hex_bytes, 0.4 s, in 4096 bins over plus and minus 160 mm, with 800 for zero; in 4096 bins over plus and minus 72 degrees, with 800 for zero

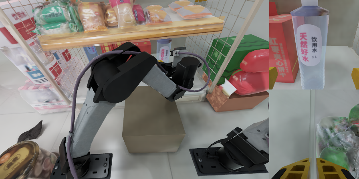R 552 463 130, 63 68 -36, -40 -11 -91, 5. L 152 311 499, -8 0 100, 100 2 8, 94. Camera 481, -7 70 71, 100 9 0

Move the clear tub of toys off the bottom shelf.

7387C58388307C2805FFF8097FF7E67F88007FC000
